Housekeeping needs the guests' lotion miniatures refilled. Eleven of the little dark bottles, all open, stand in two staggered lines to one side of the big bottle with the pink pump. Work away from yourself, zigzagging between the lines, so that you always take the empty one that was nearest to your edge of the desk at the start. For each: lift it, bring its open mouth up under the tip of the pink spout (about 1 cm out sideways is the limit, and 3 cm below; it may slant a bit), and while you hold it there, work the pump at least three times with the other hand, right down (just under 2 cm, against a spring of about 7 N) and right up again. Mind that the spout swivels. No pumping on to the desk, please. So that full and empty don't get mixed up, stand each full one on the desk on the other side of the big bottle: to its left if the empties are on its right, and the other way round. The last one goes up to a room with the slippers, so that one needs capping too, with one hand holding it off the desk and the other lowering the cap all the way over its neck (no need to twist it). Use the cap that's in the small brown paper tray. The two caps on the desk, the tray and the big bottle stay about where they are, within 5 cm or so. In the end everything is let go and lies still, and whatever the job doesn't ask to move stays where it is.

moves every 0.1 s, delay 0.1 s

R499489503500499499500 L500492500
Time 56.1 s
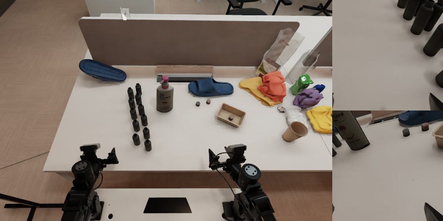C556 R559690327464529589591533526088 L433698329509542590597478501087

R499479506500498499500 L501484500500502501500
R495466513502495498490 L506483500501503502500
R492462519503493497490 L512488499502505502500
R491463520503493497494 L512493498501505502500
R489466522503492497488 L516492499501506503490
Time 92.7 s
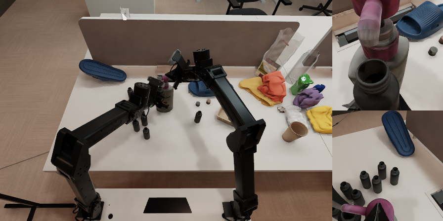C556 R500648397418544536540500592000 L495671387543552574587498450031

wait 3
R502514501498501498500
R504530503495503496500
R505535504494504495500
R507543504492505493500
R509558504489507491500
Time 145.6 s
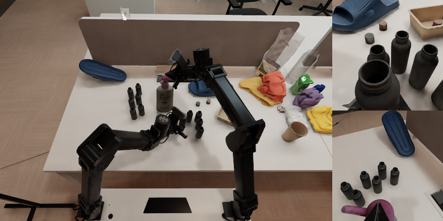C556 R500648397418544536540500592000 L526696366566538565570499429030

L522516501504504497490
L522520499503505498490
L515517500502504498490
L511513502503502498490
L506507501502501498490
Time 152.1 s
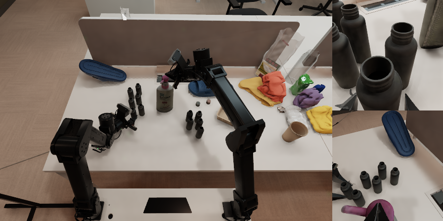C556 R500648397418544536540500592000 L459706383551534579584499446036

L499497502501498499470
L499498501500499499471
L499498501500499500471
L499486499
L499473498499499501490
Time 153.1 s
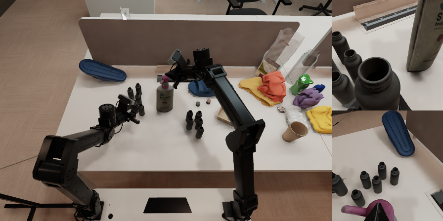C556 R500648397418544536540500592000 L466687380549539578585500447031

L519493493495498502490
L520491498496498501490
L526489501496498502490
L535485501496499501490
L522493500496499501490
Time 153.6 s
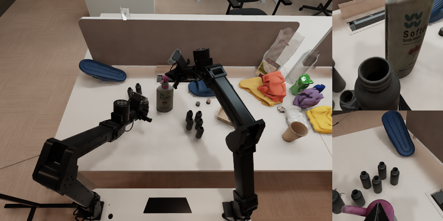C556 R500648397418544536540500592000 L479681378547545576586499448031

L524489508495498502490
L534479517495498502490
L533475520497498501490
L522482518497499501490
L507494511497498502490
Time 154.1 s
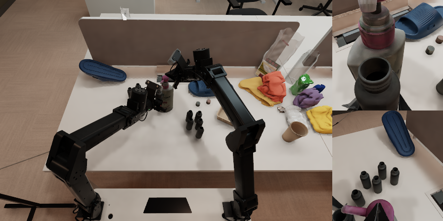C556 R500648397418544536540500592000 L494672385546548575586498449031

L501500503
L500502499
hold
hold
hold
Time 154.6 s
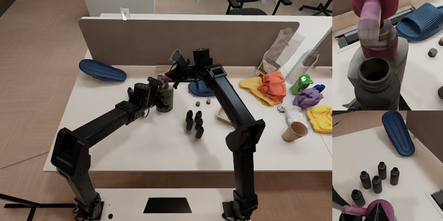C556 R500648397418544536540500592000 L495671387544551574587498450031

hold
hold
hold
R503515501498502498500
R505531502495503496500
R506534503495504495500
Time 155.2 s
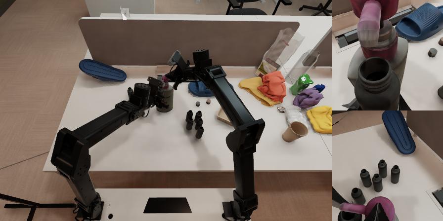C556 R500650397418545535540501592000 L495671387544551574587498450031

R507542502493506494500
R510556503489507492500
R511559503488508490500
R510547503489507491500
R511544501488507491500
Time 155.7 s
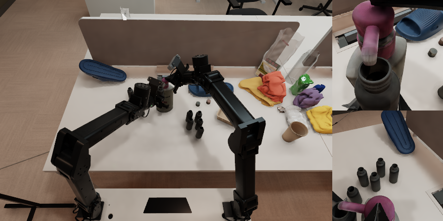C556 R500655398417543536540498592000 L495671387544551574587498450031

R508521500491505493500
R505499498494503496500
R503488497497501499500
R499481497502499501500
R502510499496501498500
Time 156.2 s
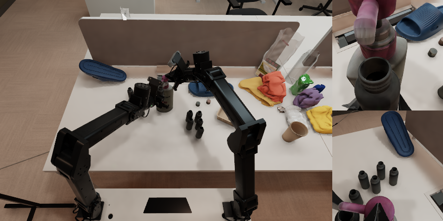C556 R500650398418543536540499592000 L495671387544551574587498450031

R505528502494503495500
R505530503494504495500
R507543502491505493500
R510557502488507491500
R511559502487508490500
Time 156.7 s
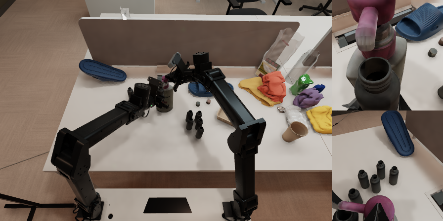C556 R500653398417543536540499592000 L495671387544551574587498450031

R511547502489507491500
R512544501488507491500
R508522499491505493500
R505499497494503496500
R502488497498501499500
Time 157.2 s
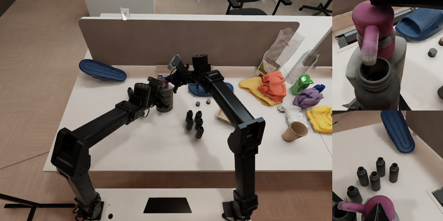C556 R500654398418544536540500592000 L495671387544551574587498450031

R499481497501498501500
R502510499496501498500
R505528501493503496500
R506530502494504495500
R508542501491505493500
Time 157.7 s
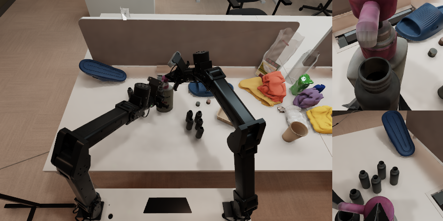C556 R500651398417543536539499592000 L495671387544551574587498450031

R510556502488507491500
R511559502487508490500
R511548502489508491500
R511544501489507490500
R508521500491505493500
